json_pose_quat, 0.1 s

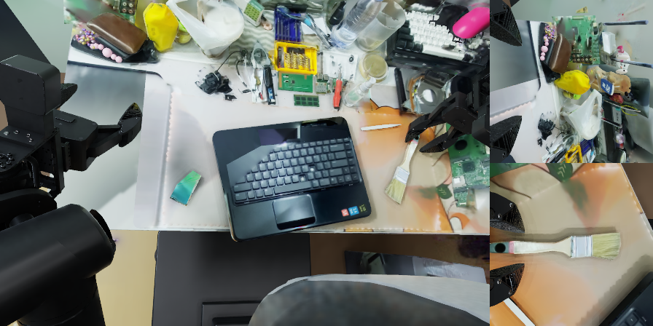R 381 -374 19, -26 14 -96, 48 88 0, 43. L 373 341 178, 78 -21 -59, -25 -97 2, 92. Camera 141 212 707, 23 -19 -95, 1 -98 20
{"right": {"position": [0.381, -0.374, 0.019], "rotation": [0.144, -0.244, -0.958, -0.037], "gripper": 0.043}, "left": {"position": [0.373, 0.341, 0.178], "rotation": [0.066, 0.886, -0.108, 0.446], "gripper": 0.092}}

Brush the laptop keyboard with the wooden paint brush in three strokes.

{"right": {"position": [0.380, -0.375, 0.016], "rotation": [0.144, -0.243, -0.959, -0.035], "gripper": 0.030}}
